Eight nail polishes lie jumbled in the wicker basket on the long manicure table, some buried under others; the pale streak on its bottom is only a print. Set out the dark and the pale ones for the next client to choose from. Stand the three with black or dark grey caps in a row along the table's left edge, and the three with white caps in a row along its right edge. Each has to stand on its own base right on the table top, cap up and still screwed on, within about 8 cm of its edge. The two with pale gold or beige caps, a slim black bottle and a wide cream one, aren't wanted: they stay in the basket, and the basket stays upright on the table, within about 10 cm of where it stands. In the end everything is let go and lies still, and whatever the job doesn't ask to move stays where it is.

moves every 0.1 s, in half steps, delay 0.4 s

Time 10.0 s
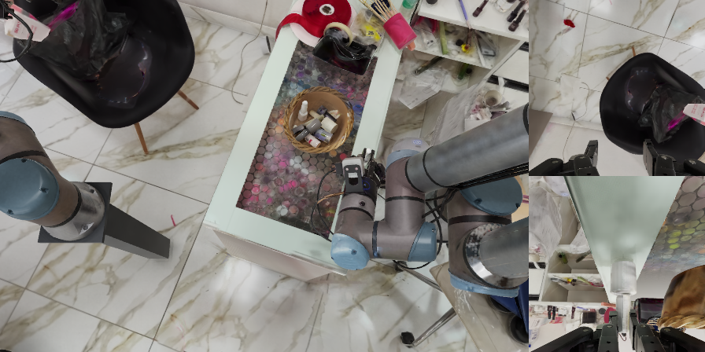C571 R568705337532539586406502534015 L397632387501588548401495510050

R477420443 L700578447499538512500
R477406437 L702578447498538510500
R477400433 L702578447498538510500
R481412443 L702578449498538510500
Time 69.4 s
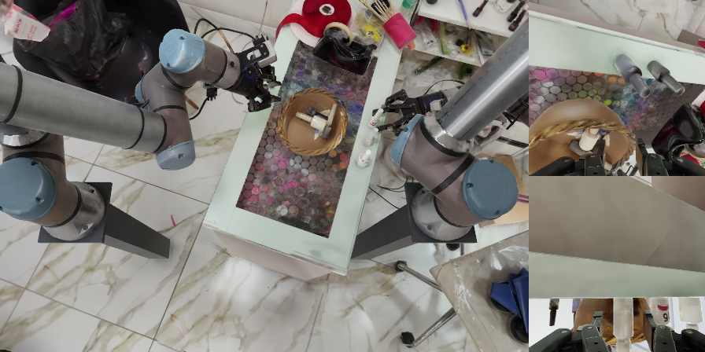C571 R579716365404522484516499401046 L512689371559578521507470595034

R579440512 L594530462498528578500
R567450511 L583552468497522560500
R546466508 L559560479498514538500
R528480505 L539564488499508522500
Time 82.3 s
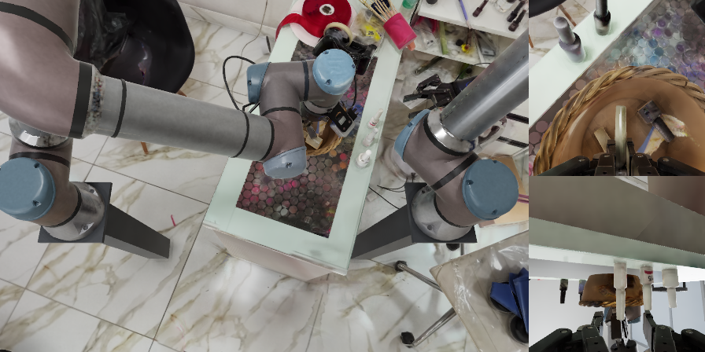C571 R596703368404522484517499401046 L529708358497599516593497537013

L496516500
L496508498500500502514
L496504498500500502509
L496502500500500500509
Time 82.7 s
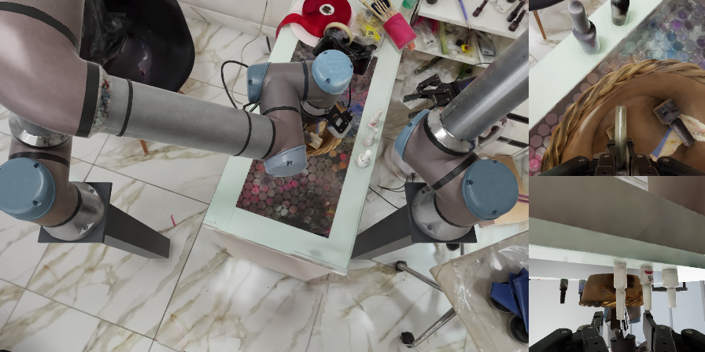C571 R596703368404522484517499401046 L527712356494599512591501541013

L498500500500500500509
L502480498
L506460496
L526436495
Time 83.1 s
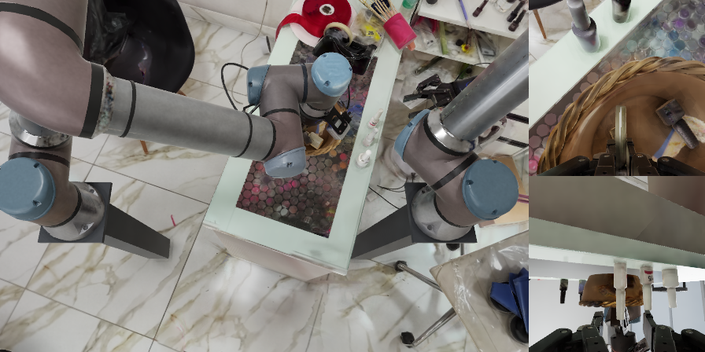C571 R596703368404522484517499401046 L527713356493599512591501541017

L546416496500498498500
L560422499513472483510
L568430505527444469510
L572444509536418450510
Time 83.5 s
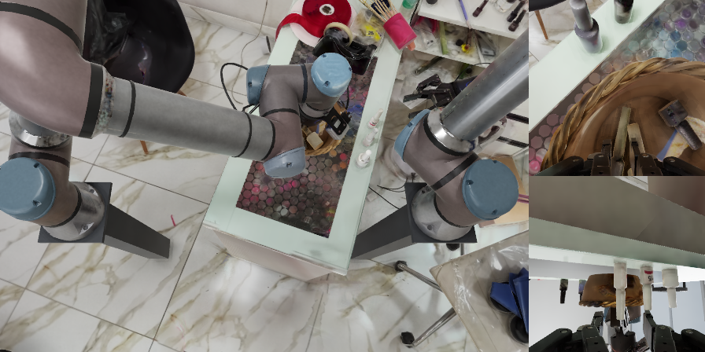C571 R596703368404522484517499401046 L526713356493599512591502541022

L575454511541400436509
L569464511537408436500
L564470509529420443500
L548476506520446457500
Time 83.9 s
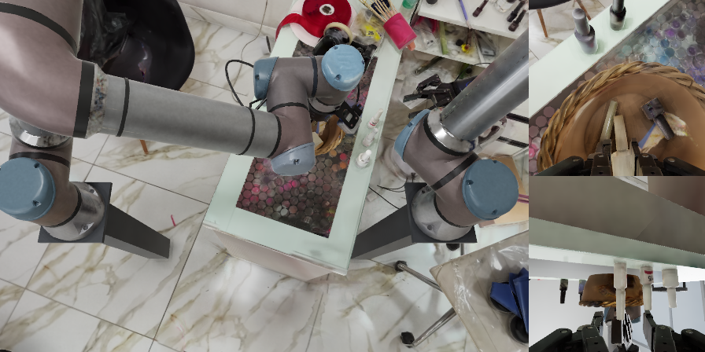C571 R596703368404522484517499401046 L532704356496599516586495550026

L532482503511466473500
L520488501505482484500
L510494502504492492500
L506496500
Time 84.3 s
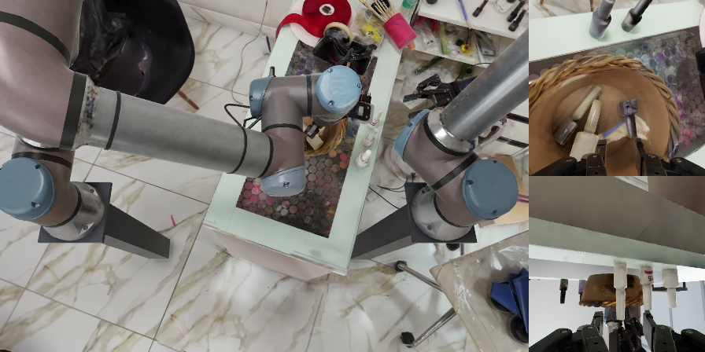C571 R596703368404522484517499401046 L541700358511594533558467575032

L504498500
hold
hold
hold
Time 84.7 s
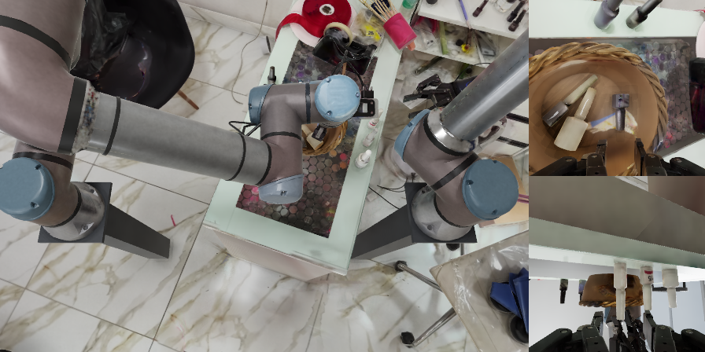C571 R596703368404522484517499401046 L543699358515592537546460579031

hold
hold
L495520512500500502489
L489538527500498502489
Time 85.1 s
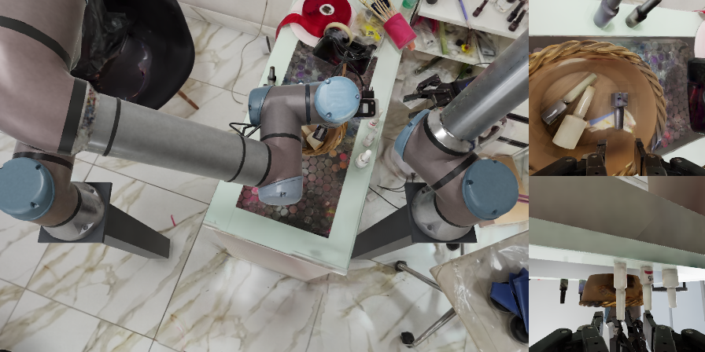C571 R596703368404522484517499401046 L544698358516591538546459579031

L488562541502498500489
L484582551
L490586549
L494584546
L498570538
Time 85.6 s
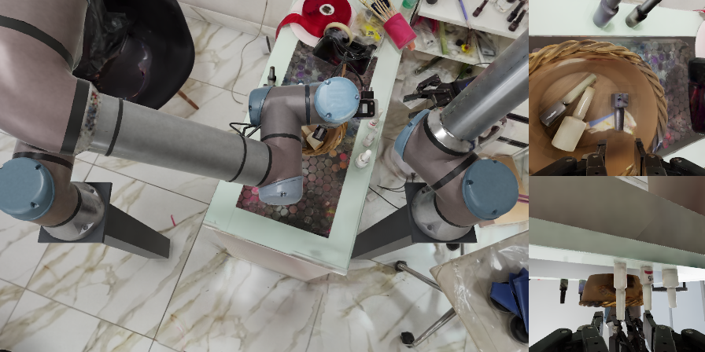C571 R596703368404522484517499401046 L544700359515591538546459579026

L501558530
L501544524
L503536518
L503530514
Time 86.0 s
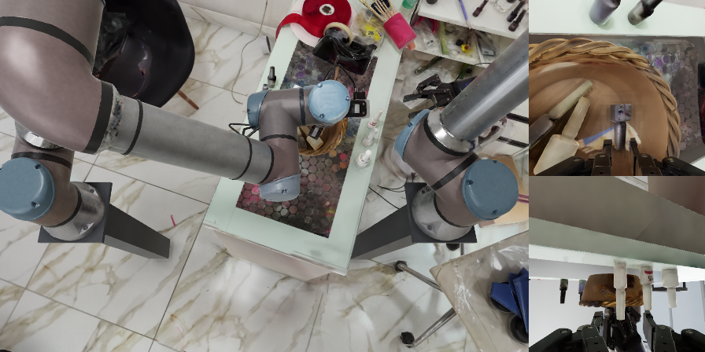C571 R596703368404522484517499401046 L542710365515591539545458579020

L503526512
L502518508
L502510506
L502504504500498500480
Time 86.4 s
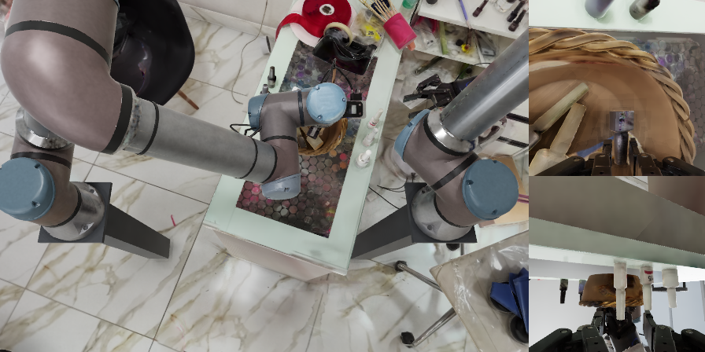C571 R596703368404522484517499401046 L543716368515591539545458579020

L502502502500498500480
L502500502500498500480
hold
L498500500500500500485
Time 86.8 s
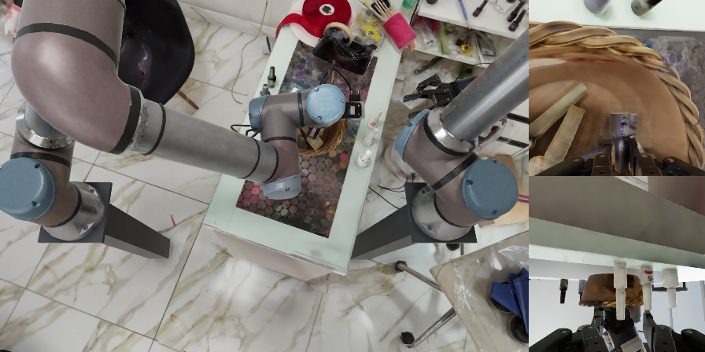C571 R596703368404522484517499401046 L543718369515591539545458579020

L498500500500500500485
L498500500500500500485
hold
L498482498
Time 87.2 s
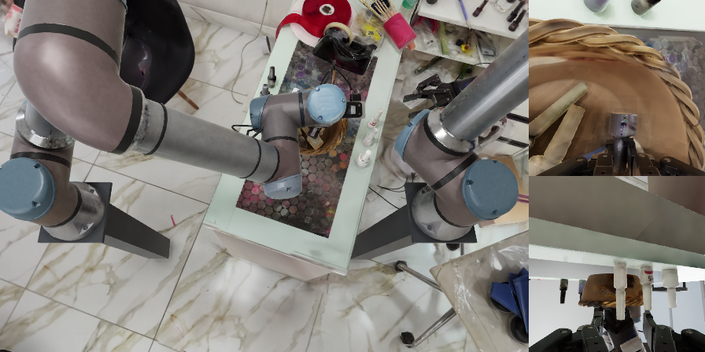C571 R596703368404522484517499401046 L543719369515591539545458579016

L498462498
L494420490
L491380482
L479352481502500492490
L467336480501498486490
L441358489498490460490
L420384496497484436490
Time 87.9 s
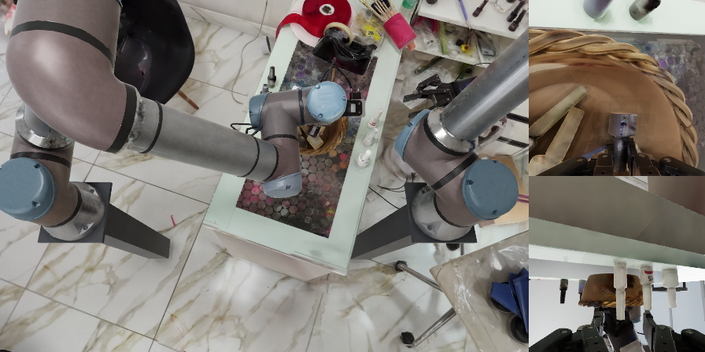C571 R596703368404522484517499401046 L542715369514591539545459579016

L408420500492480414490
L402446505487478400490
L400466507481480395490
L402478507475482393490
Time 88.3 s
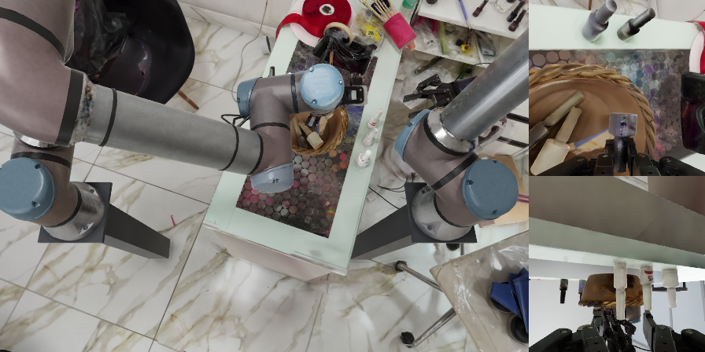C571 R596703368404522484517499401046 L539698367520590540541456580016

L402486507471486395490
L404490506467490397490
L404500506463494400490
L404504506461498402490
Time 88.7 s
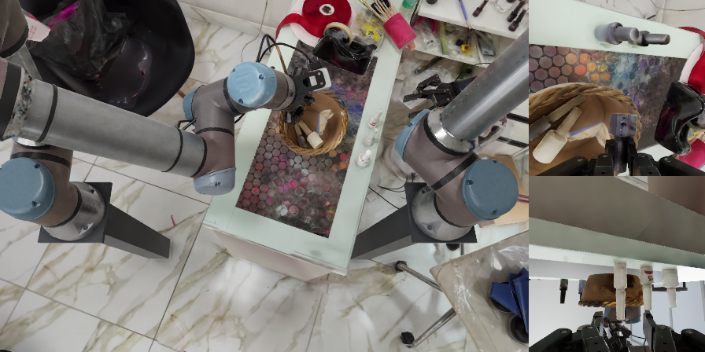C571 R596703368404522484517499401046 L528691367549578539515449584016

L404514504457502400490
L402522505453506398490
L400546503451510402490
L396568503451514404490
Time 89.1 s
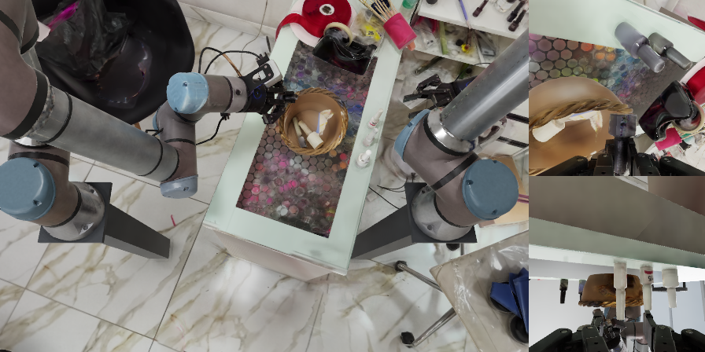C571 R596703368404522484517499401046 L518690368575557534491458590016

L406592502461514426490
L420608500471512445490
L440602497484508467490
L462588496491506482490
